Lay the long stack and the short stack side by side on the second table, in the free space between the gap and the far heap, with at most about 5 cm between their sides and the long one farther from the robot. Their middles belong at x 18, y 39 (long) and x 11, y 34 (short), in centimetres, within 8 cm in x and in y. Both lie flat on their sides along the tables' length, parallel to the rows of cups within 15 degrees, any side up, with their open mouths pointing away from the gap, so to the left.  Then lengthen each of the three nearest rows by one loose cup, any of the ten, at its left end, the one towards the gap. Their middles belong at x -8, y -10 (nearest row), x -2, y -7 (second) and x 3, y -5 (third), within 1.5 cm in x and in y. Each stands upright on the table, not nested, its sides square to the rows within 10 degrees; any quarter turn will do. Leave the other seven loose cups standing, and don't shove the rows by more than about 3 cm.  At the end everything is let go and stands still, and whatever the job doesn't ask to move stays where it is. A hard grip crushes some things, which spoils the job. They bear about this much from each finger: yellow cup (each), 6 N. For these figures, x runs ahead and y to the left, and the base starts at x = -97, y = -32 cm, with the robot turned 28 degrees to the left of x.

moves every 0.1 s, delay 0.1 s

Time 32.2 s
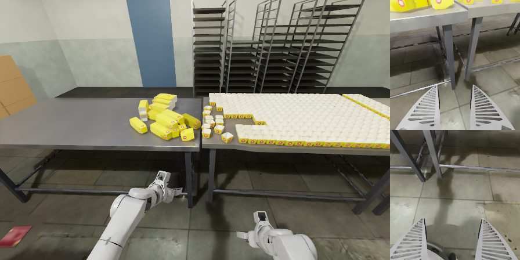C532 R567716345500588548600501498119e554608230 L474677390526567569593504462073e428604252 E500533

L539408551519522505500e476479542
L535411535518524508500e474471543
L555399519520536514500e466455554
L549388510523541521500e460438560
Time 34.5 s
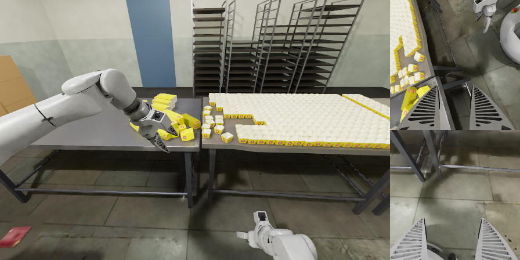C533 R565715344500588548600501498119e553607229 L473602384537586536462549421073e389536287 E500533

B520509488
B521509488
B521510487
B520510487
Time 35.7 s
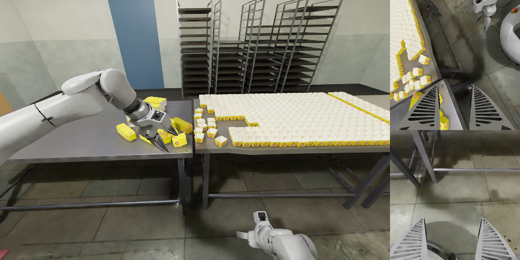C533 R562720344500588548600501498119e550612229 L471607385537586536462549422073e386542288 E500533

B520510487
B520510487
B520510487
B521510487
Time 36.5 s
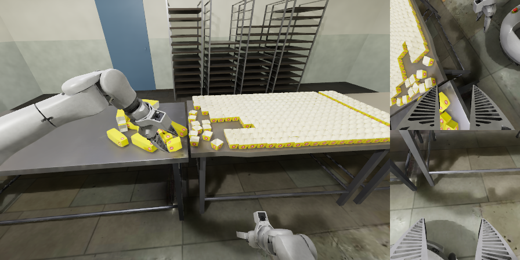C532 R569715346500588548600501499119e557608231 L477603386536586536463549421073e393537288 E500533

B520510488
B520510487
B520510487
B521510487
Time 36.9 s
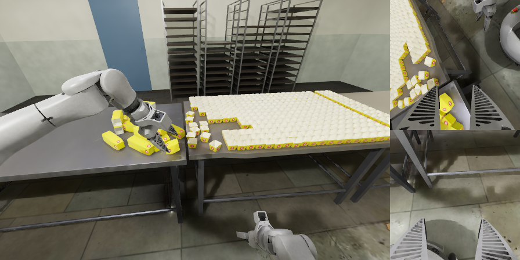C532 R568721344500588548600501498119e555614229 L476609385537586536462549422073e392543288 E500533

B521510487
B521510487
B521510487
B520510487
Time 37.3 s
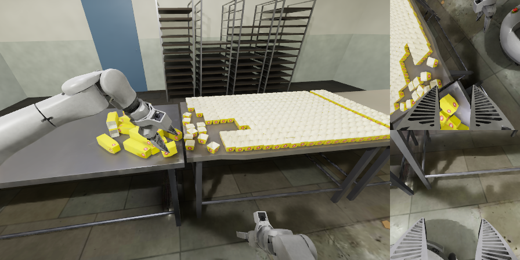C532 R568715348501588548600501496119e554607233 L477602390537586535461549422073e391537294 E500533

B520510487
B520510487
B520510487
B520510488
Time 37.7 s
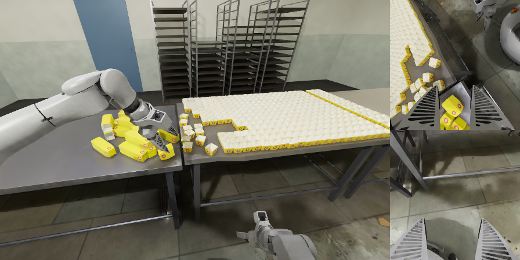C532 R565717346500588548600501498119e552609231 L473605386537586536462549421073e389539289 E500533

B520510488
B520510488
B520510487
B520510487
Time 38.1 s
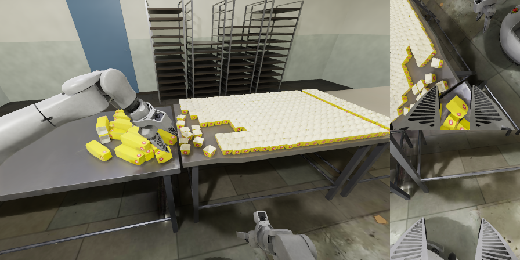C532 R567716348500588548600501499119e556609233 L475604388536586536463549421073e392538289 E500533

B521510487
B521511487
B521511487
B520511487
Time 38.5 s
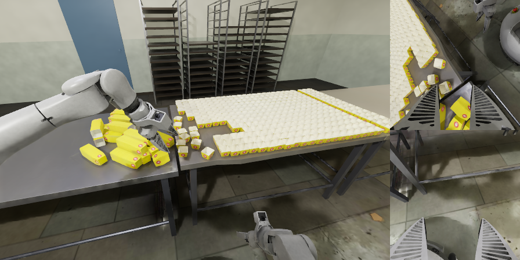C533 R567717343501588548600501497119e554609229 L476604385537586535461549422073e391539288 E500533

B520510487
B520510488
B520510487
B520510487
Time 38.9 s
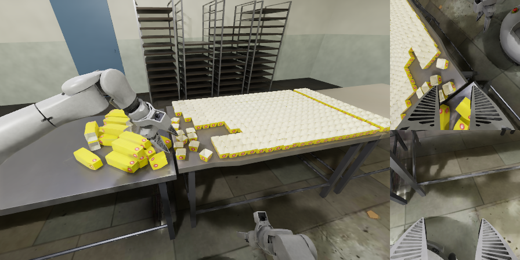C532 R565714348499588548600501500119e555607233 L473602387536586536463549421073e390536288 E500533

B520510487
B520510487
B520511487
B520511487
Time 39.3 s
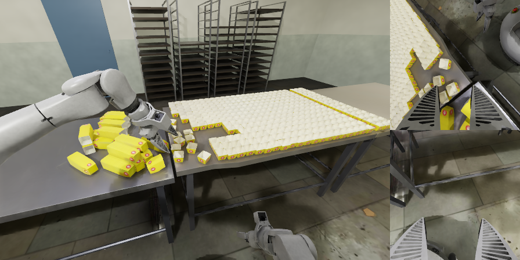C533 R566713348500588548600501498119e554606233 L474601388537586536462549421073e390535291 E500533

B520511487
B520511487
B520510487
B520510487
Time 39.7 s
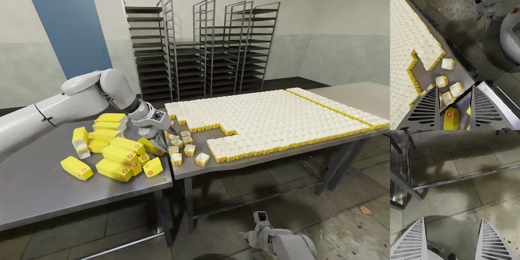C533 R565717346500588548600501499119e554609231 L473604386536586536462549421073e390539288 E500533

B520510488
B520510488
B520510488
B520511487
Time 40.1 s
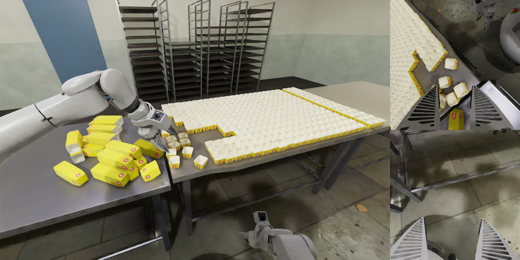C533 R567720344500588548600501498119e555613229 L475608385537586536462549421073e391542287 E500533

B520511487
B520511487
B520511487
B520510487
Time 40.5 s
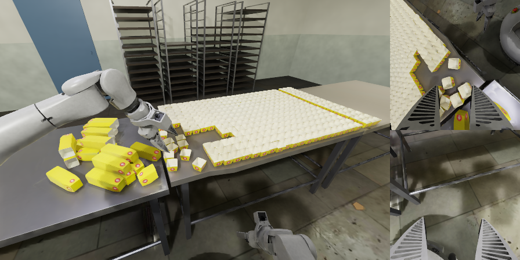C532 R566717347500588548600501499119e554609232 L474604387536586536462549421073e390539289 E500533

B520510487
B520510487
B520510487
B520510487
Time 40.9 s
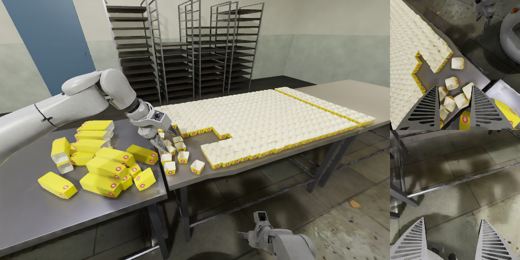C533 R560717347500588548600501498119e547609232 L468604388537586536462549422073e384538291 E500533

B520510487
B520510488
B520510488
B520510488
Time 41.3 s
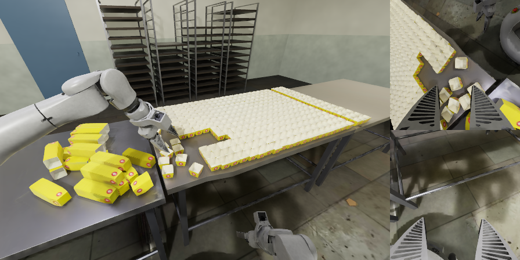C533 R562717345501588548600501497119e548609230 L471604387537586535461549422073e385539290 E500533

B520510487
B520510487
B520510487
B520509487
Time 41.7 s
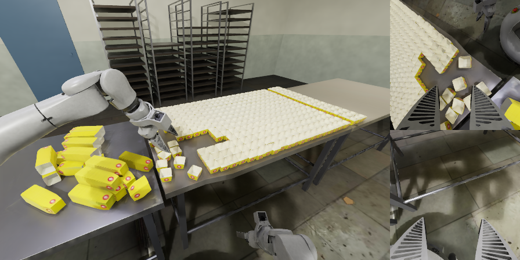C533 R565717348500588548600501498119e553609233 L474604389537586536462549421073e390538291 E500533

B520509487
B520509487
B521509487
B521509487
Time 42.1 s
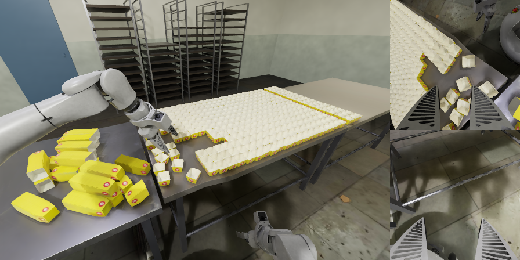C533 R567718345500588548600501499119e555610230 L475605385536586536462549421073e391540287 E500533

B521508487
B521508487
B521507488
B521507488
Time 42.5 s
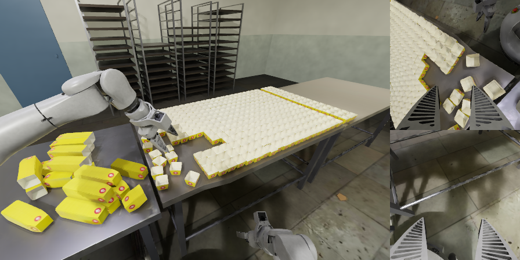C533 R566718347500588548600501498119e555610232 L475606387537586536462549421073e391540290 E500533

B522507487
B522507487
B522508487
B522508487
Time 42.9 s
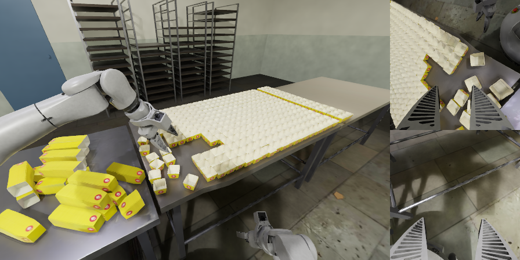C532 R570712345500588548600501498119e558605230 L479600385537586536462549421073e394534288 E500533

B521508487
B521508487
B521507487
B521507487
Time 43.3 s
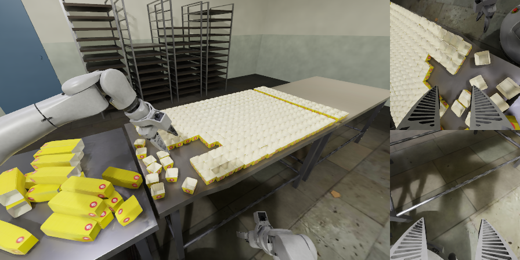C533 R570715346500588548600501498119e558607231 L478603386537586536462549421073e394537288 E500533

B522507488
B522507488
B522508488
B522508487
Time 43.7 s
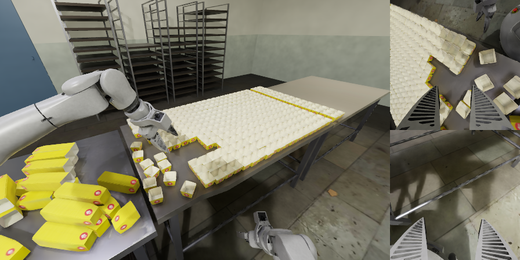C532 R570719348500588548600501498119e558611233 L479606388537586536462549421073e394541291 E500533

B517506491
B512504494
B508502497
hold
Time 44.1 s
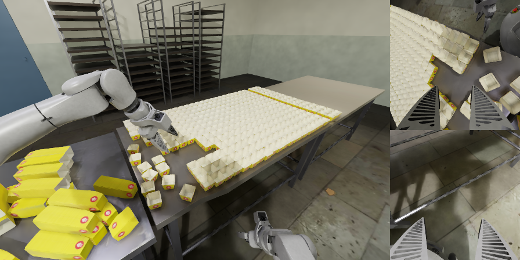C532 R563714344500588548600501498119e550606229 L472602385537586535462549422073e387536288 E500533

hold
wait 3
L498503499500500501500e500499501
L491508499499500503500e499494500
L480515500498499505500e498489499
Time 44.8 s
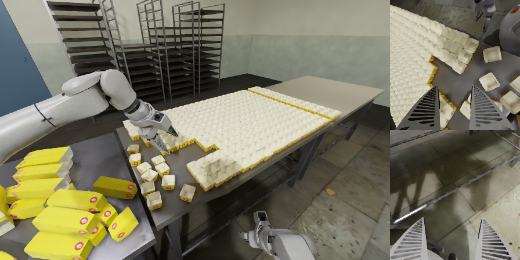C532 R563714344500588548600501498119e550606229 L471603384536587535461548421073e387535288 E500533

L467519501497497507500e497484497
L457523498496495508500e495481495
L447523497496494508500e493478491
L438524495496493508500e492478488
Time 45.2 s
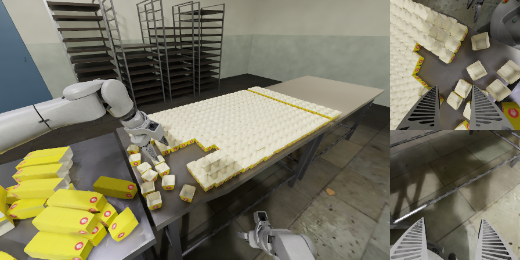C532 R563714344500588548600501498119e550606229 L457614382525592530460538417073e386530287 E500533

L432523492496491508500e492479486
L431522488496490507500e491481484
L433519485496490506500e491484482
L438516482496490504500e492487482
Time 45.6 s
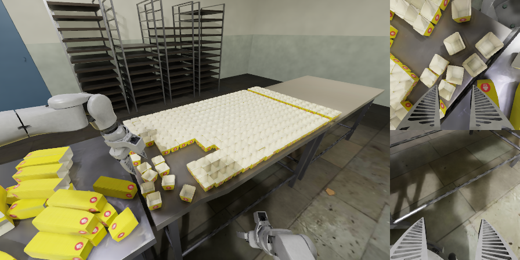C532 R563714344500588548600501498119e550606229 L431628375511596524467527410073e383523282 E500533

L448514481497491503500e493490482
L458511483498492502500e494493484
L469508487498494501500e495496488
L481504493499496500500e497498493
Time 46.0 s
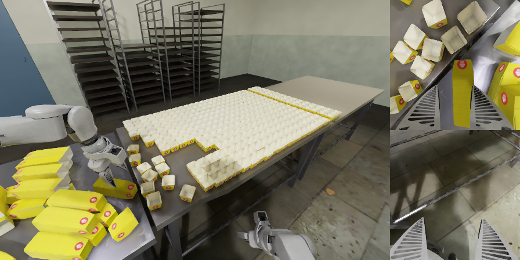C532 R563714344500588548600501498119e550606229 L411635367504598519477520405073e380519276 E500533

L493502497e499499497
hold
hold
hold
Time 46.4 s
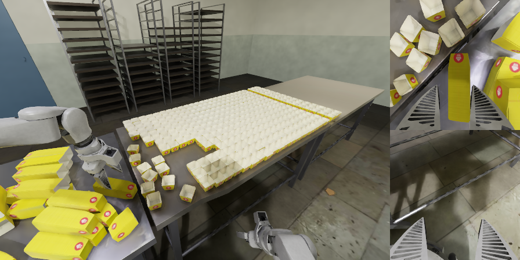C532 R563714344500588548600501498119e550606229 L408636366504598519479519404073e379519274 E500533

hold
L500503500
L499505500
L499507499
L500508498
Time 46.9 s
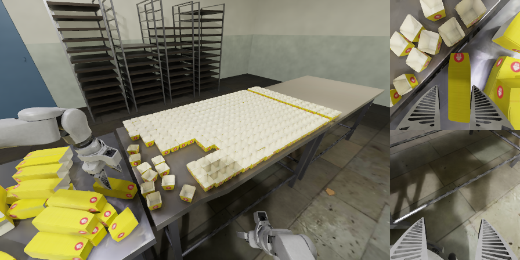C532 R563714344500588548600501498119e550606229 L408637366504598519479520404073e379519274 E500533

L500510499
L500512499
L501513499
L501512499
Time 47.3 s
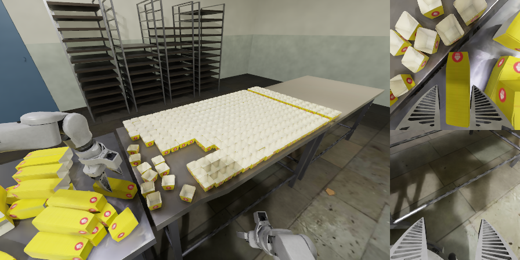C532 R563714344500588548600501498119e550606229 L407640365504598519479520404073e380520275 E500533

L501512500
L500512500
L501512499
L501511499e503497507
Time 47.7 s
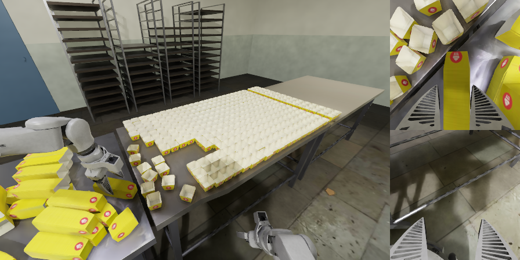C532 R563714344500588548600501498119e550606229 L408645365505598519479520404073e380521277 E500533

L500508500e503496506
L501496506501501499495
L502497504501501499495
L501499502500500500494
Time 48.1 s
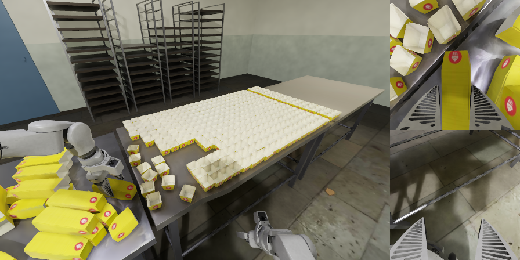C532 R563714344500588548600501498119e550606229 L407648365505598519479519404069e381521278 E500533

L500499502500500500494
L500499501500500500494
L501500501500500500494
L501500500500500500494
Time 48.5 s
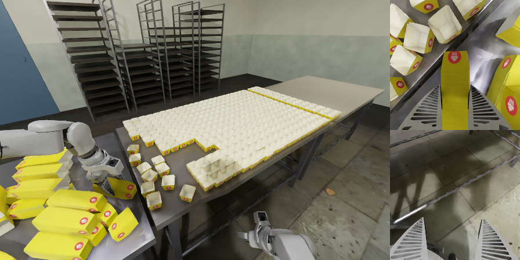C532 R563714344500588548600501498119e550606229 L407648365505598519479519404061e381521278 E500533

L501500500500500500494
L500500500500500500495
L500500500500500500495
L500494500500500500507
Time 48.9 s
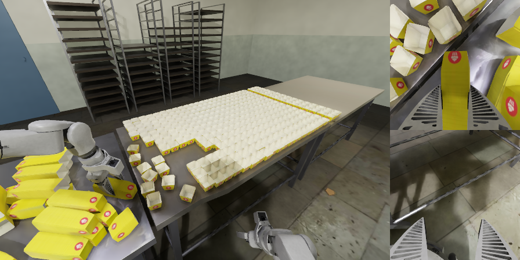C532 R563714344500588548600501498119e550606229 L408648365505598519479519404060e381521278 E500533

L500489500
L499486501
L499486501
L499486501
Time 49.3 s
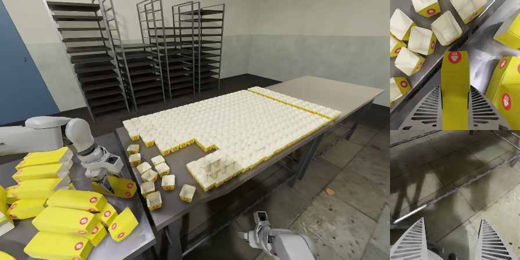C532 R563714344500588548600501498119e550606229 L408644365505598518479519404060e380520277 E500533

L499486501
L498491501
L499497501
L499500500
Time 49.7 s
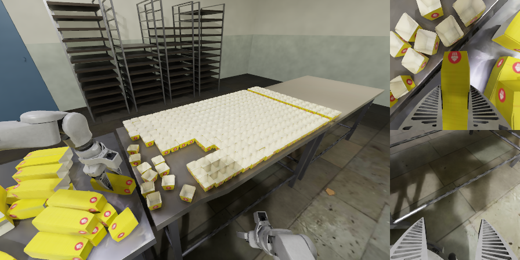C532 R563714344500588548600501498119e550606229 L408640365505598519479519404060e380518276 E500533

hold
L497500502500499501500e500500501
L489501508500496501500e502500506
L479502517500493502500e506500514
L471503526499489503500e509501521
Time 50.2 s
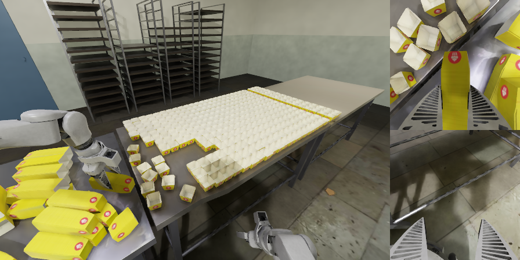C532 R563714344500588548600501498119e550606229 L405639368503598519482519404060e381518277 E500533

L467502532500486503500e513503527
L466504532499484503500e516504530
L466502536500483502500e519505532
L469502535500481501500e522506534
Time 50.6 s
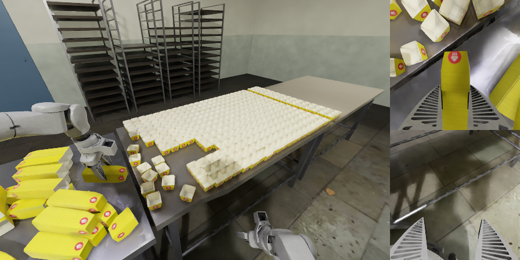C532 R563714344500588548600501498119e550606229 L391639381496598519502519402060e386519287 E500533

L473503532500481501500e524508533
L479503529501481500500e526509531
L485506523500482499500e526510528
L488505519501483499500e525510525
